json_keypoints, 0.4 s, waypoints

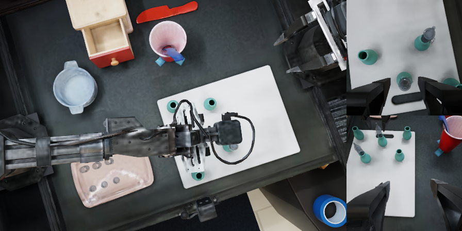R -15 -263 219, -5 76 -65, 100 7 0, 61. L -121 -45 113, -7 -39 -92, -99 17 0, 43. Camera -106 25 753, 8 -3 -100, -32 -95 0
{"right": {"points": [-8.9, -353.8, 297.6, -55.6, -265.9, 219.3, 25.3, -260.0, 219.6]}, "left": {"points": [-112.7, 1.7, 222.7, -152.1, -39.8, 112.7, -90.3, -50.5, 112.5]}}

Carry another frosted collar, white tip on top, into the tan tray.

{"left": {"points": [-112.7, 2.4, 196.0, -151.4, -36.1, 84.5, -88.9, -47.0, 84.6]}}
